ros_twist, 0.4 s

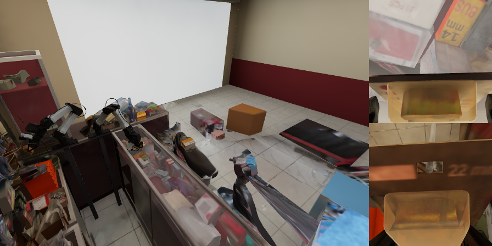R 33 -375 267, -3 -72 -70, -100 7 -3, 58. L 286 422 72, -19 42 -89, -92 -38 2, 97. Camera 1678 -72 1142, -68 53 -50, 62 79 0

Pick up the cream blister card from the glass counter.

right_twist: {linear: {x: 0.003, y: -0.010, z: -0.003}, angular: {x: 0.01, y: 0.00, z: 0.01}}
right_gripper: {position: 0.018}
left_twist: {linear: {x: 0.000, y: 0.000, z: 0.000}, angular: {x: 0.00, y: 0.00, z: 0.00}}
left_gripper: {position: 0.098}
